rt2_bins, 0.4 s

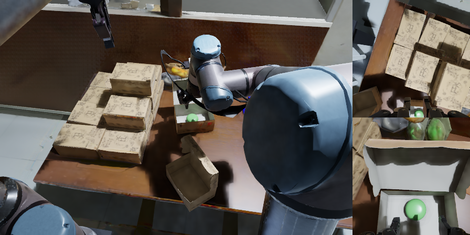R 529 26 123, 26 8 -96, 30 -96 0, 57. L 435 261 423, 2 -6 -100, 94 33 0, 20. Camera -117 -10 764, 66 11 -74, 15 -99 -1

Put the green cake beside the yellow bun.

0 128 128 105 128 128 128 90 128 128 128 128 128 128 198
